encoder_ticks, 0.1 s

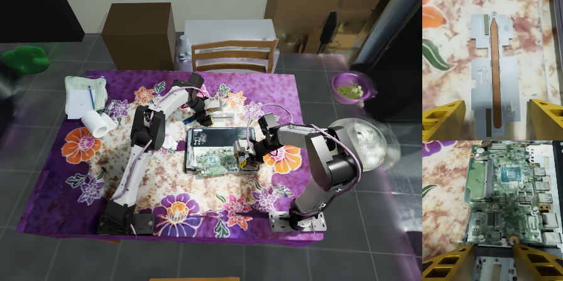R joints 17 97 46 -31 -46 -79, 233 -116 49, -12 72 -68, 99 16 0, 37. L joints -25 152 131 -53 31 61, 475 -7 13, 0 -57 -82, -100 0 0, 63. Camera -154 -2 896, 49 0 -87, -1 -100 -1
2238,3154,2573,1692,1520,1146,37,1763,3775,3539,1450,2403,2737,63

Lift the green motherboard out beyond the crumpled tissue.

2238,3154,2573,1692,1520,1146,26,1762,3761,3534,1451,2402,2737,64
